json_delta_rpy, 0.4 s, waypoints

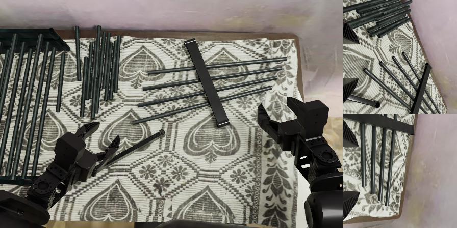R 400 -205 98, 78 22 -59, 27 -96 0, 69. L 311 231 101, 69 -35 -63, -52 -85 -10, 56. Camera 166 28 851, 26 5 -96, 3 -100 -4

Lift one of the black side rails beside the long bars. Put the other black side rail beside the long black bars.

{"right": {"position": {"x": 29.2, "y": 122.8, "z": -18.7}, "rotation": {"roll": 0.0, "pitch": 1.1, "yaw": 4.2}, "grip": 0.68}, "left": {"position": {"x": -53.9, "y": 4.6, "z": -17.3}, "rotation": {"roll": 7.7, "pitch": 17.7, "yaw": -19.7}, "grip": 0.48}}
